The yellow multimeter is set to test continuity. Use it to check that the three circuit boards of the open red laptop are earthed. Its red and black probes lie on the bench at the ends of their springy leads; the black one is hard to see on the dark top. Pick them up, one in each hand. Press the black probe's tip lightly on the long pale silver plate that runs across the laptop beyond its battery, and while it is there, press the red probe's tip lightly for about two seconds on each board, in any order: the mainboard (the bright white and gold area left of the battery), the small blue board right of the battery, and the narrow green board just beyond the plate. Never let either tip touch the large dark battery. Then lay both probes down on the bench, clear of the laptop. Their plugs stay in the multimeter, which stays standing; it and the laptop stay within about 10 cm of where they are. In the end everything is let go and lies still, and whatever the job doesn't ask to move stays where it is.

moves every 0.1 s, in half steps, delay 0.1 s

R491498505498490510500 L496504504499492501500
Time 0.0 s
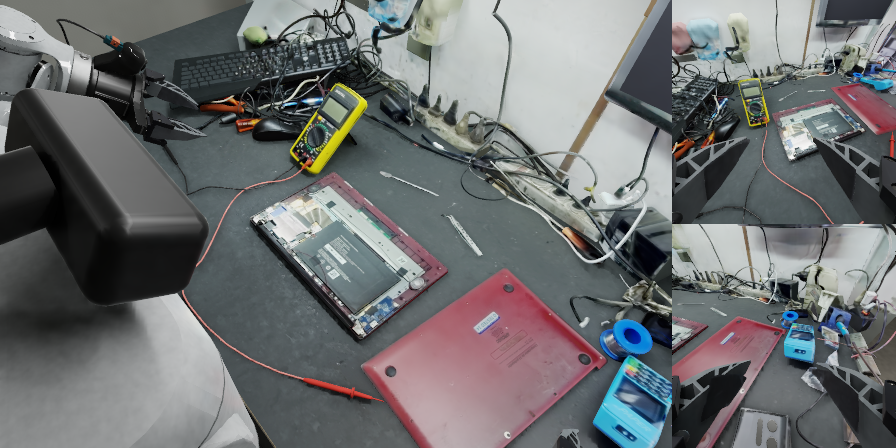C551 R581645282545557569584500445079e486634207 L445616400575560528534501406079e369610315

R483494511497480517500 L490506510494486503500
R476492521491470522493 L483514517493476504493
R463496530485462528493 L474522525491468505493
R455500537483458522492 L471528528490466504491e506508489
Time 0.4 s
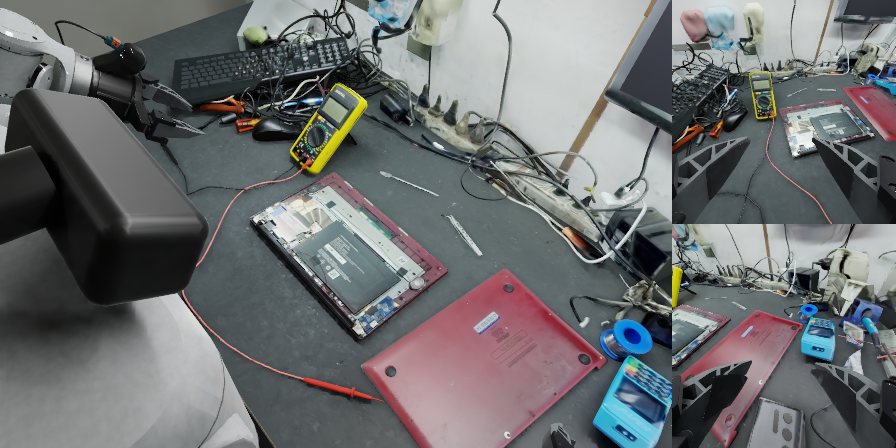C551 R576645286524564573591512460075e499629201 L442618403569563535547498412075e369610313

R451506539478460518495 L470530532490464504495e473454484
R441522534473460512493e640368435 L468536533489462505493
R431530535470458509495e629386478 L460546533487462510495
R433528534473460504493 L460548533489462508492
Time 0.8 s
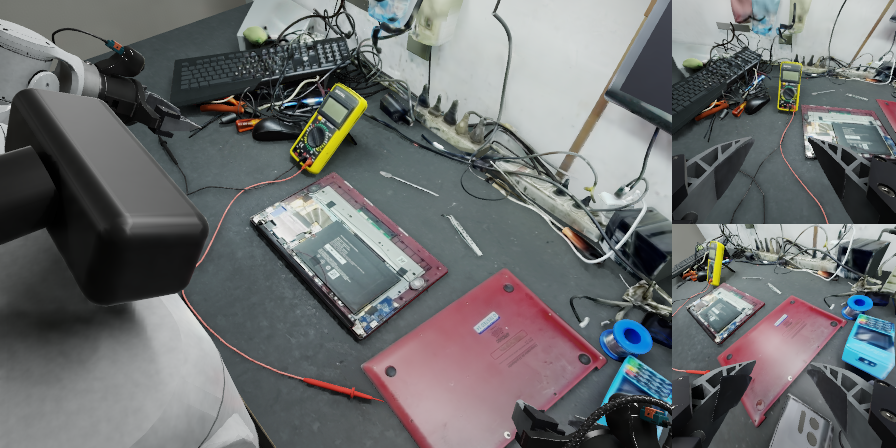C551 R562647296491576564597521488064e526609189 L434625411554568549572493431065e366604311

R436522534479460498495 L463546536493460507494
R433522534483460494493 L464548538493460507493
R431522533483460491495e570460547 L467546538494460506495e507516524
R427520531486458488493e564466552 L467544540496458504493e512524527
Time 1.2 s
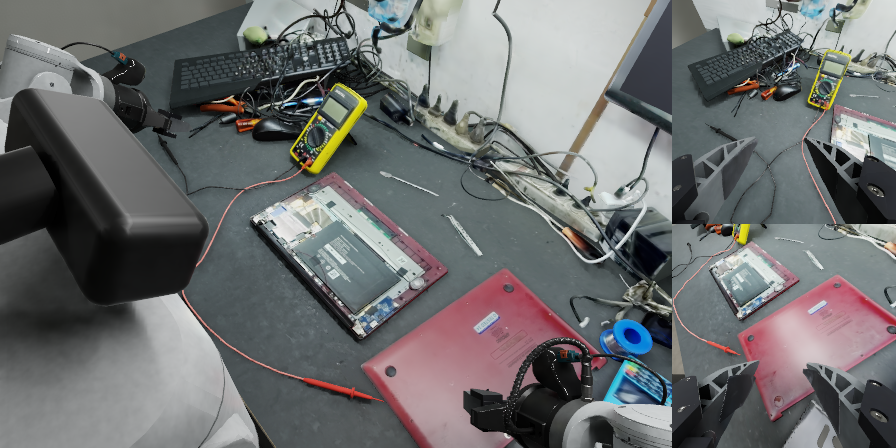C551 R547652302477584548597519513056e543599196 L425635420533573560590494457056e366603314

R429520527489456483495 L470544540496456504495
R425518525492454480493 L472544540499458504492
R422518523493452479495 L475544541499458504494e503500547
R423518518493450476493 L474548539499456504492e499490554
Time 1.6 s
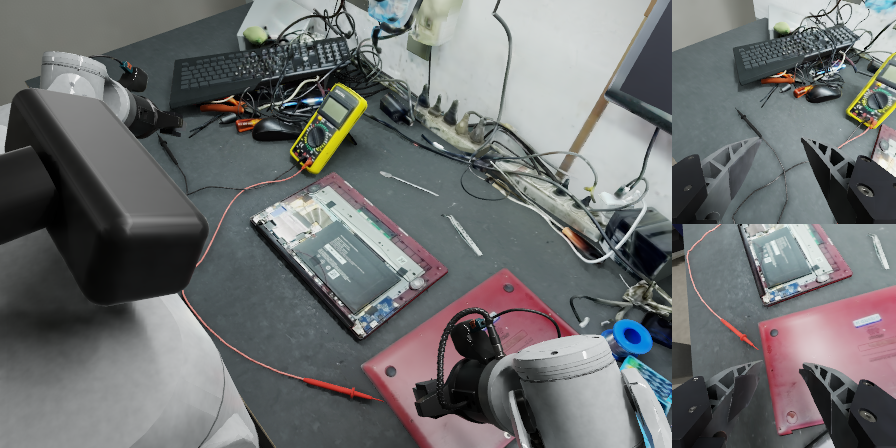C551 R532658306475591534590509542047e554593208 L418643429510574566599496490047e369609321

R425518514493448473495 L470550535498456507495
R428518511493446470493 L474554533501456504493
R431518509491446470495 L478550535503458503495
R436520509489446469493 L478552535503458503492
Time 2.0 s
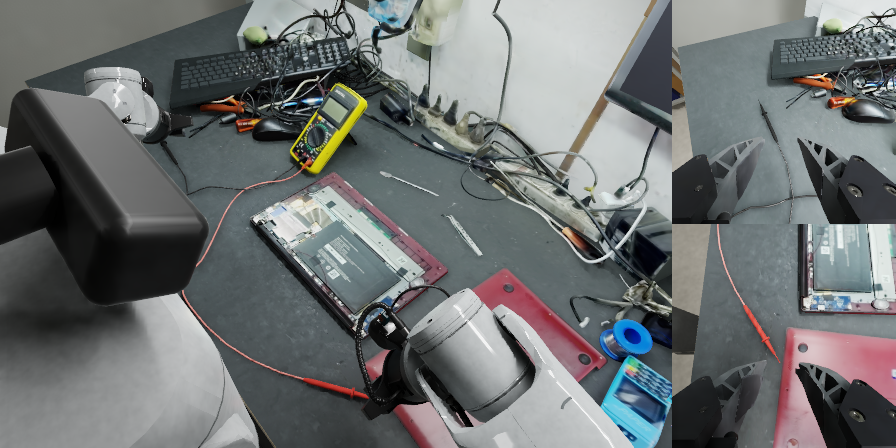C551 R518662308480595523573499568040e562585226 L411652435487574567598500519040e371610330

R443520510488444467495 L480552536503458503495
R447520512484444471493 L482554534501460501493
R454520516481448474495 L484552532503462500495
R469516516485464481500e451446631 L490540524503474500495
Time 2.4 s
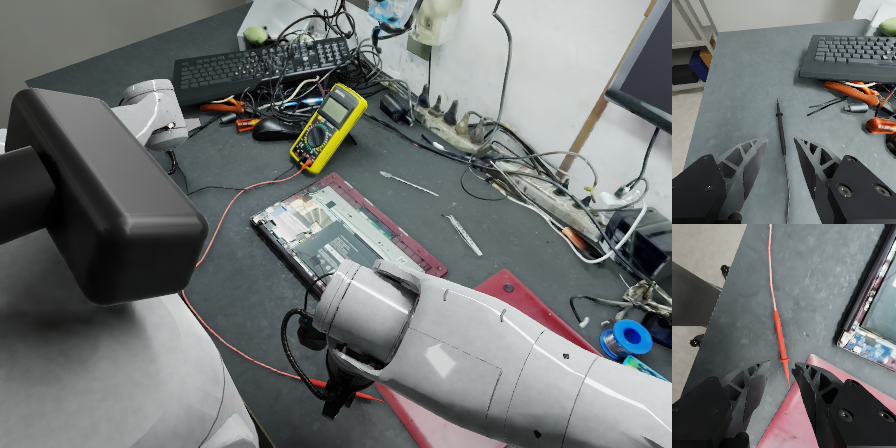C551 R505666310493600507541496591031e564570258 L406663442466572561588501548031e379615340

R481510515489476488500 L494528514503484500500
R500504511496488493500 L496510507501492501500
R503500506
hold
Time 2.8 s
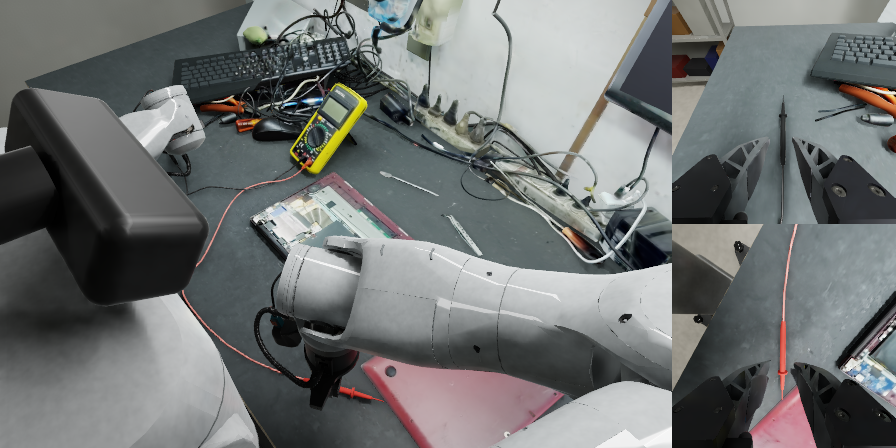C551 R501668312500600500527500596030e557564275 L405667444460571558582500557028e383618344

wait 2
R501514501 L498512507
R501526501 L497526511
R499538499 L494536514
R499544499e484502527 L493542515
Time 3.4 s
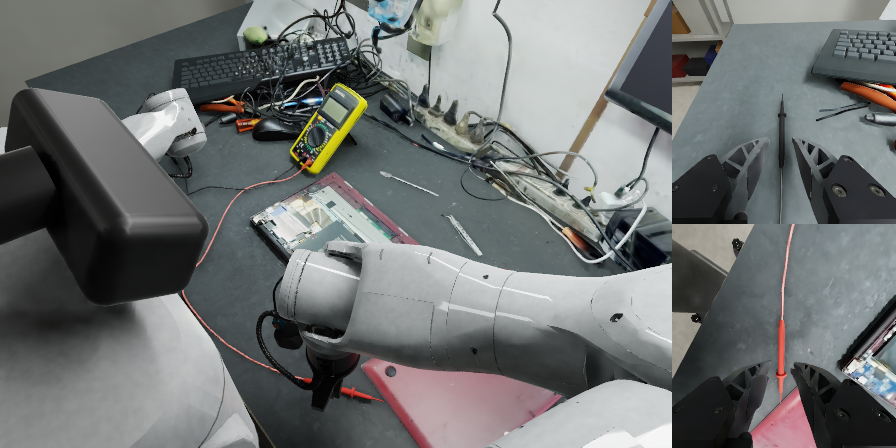C551 R502672313500600501527499596030e556565277 L404672446460571558582500557028e384619345

R497538497e481492529 L493538513
R507528499 L493530510
R504518501 L497518506
R500512500e487486518 L499510501
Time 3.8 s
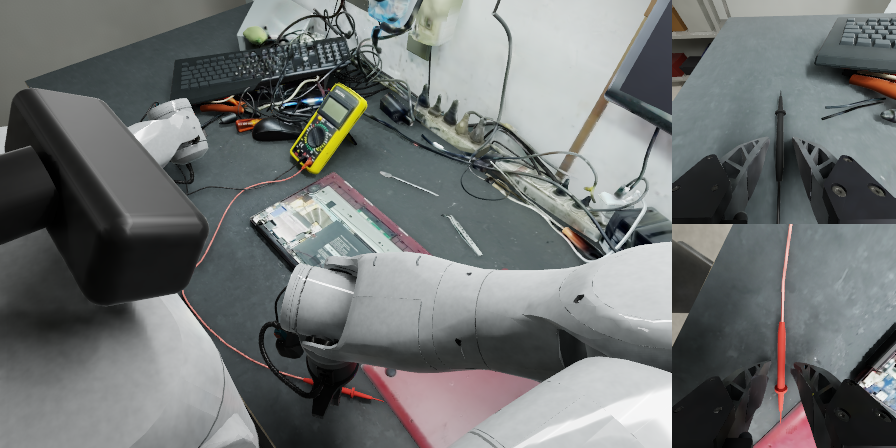C551 R501678312500600500527500596030e554565280 L403677449459571558582501557028e386619346

R499506501500500500471e487482515 L500504500500500497472
R504500501500498497471 L500504500501500499472
R504500501501500499485 L499502499500500500485
R504502501500500500494 L500502497500500500492
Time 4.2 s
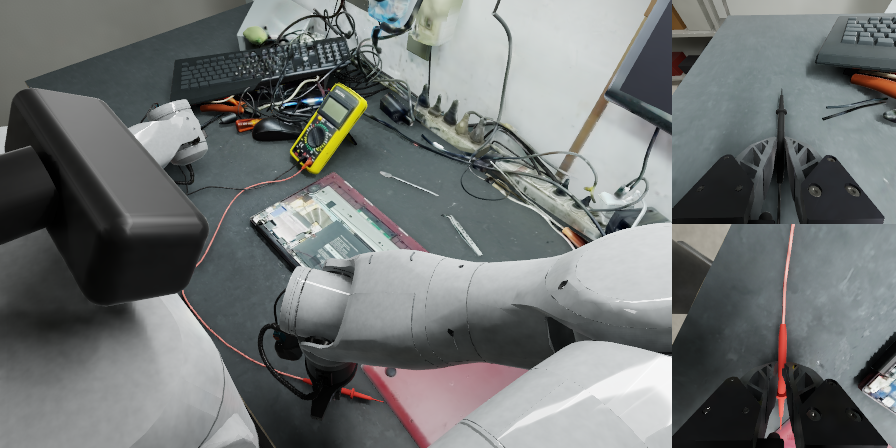C551 R501679312500600500527500596008e552564282 L403678449460570559582500557008e386619346

R503502500500500500494 L500502497500500500493
R503502500500500500494 L499502499500500500493
R503488500 L500490500
R503476500 L500478500
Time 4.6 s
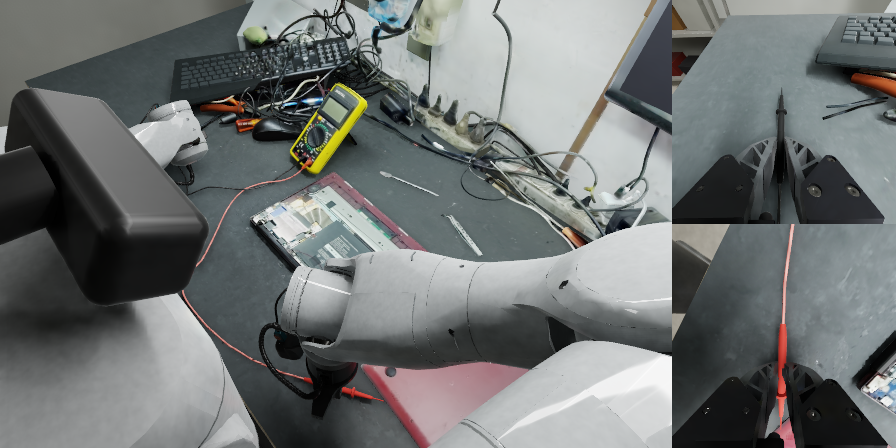C551 R501678312500600500527500596008e552563282 L403678449460571558582500557008e386619346

R500458500 L501458501
R497446500e487436498 L500444503
R499464501e484448504 L501460504
R506486506 L500484503
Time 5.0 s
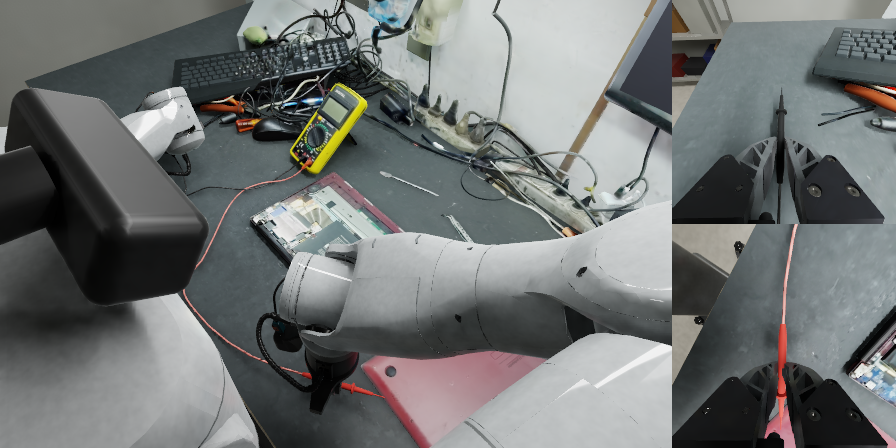C551 R501671312499600500527501596008e552557281 L403670449460571558582500557008e385618346

hold
hold
hold
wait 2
R498496510504508504494 L509498486497510503493
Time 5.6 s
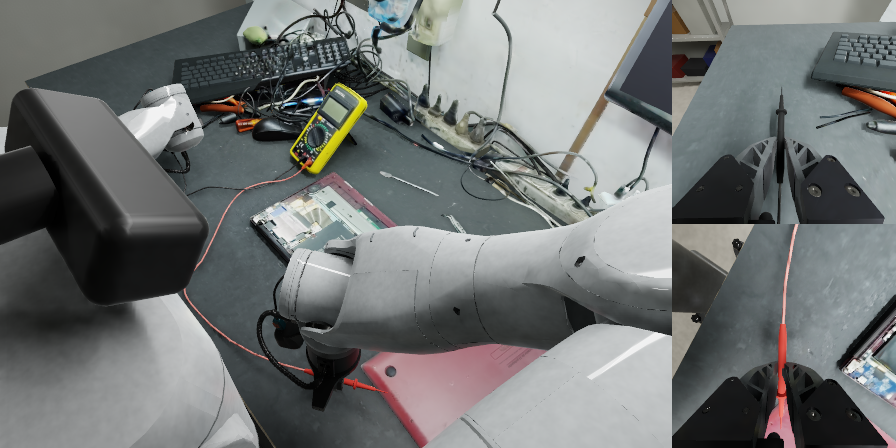C551 R502670312500600500527500596008e552554280 L403669449460571558582500557008e383617345

R501494521508516509494 L519498473494522506493
R506490538514526514494e522500468 L532498455491540508493
R510486551518536522494e526502458 L539496440488552511493
R522484557519538520494 L539492437487554512493
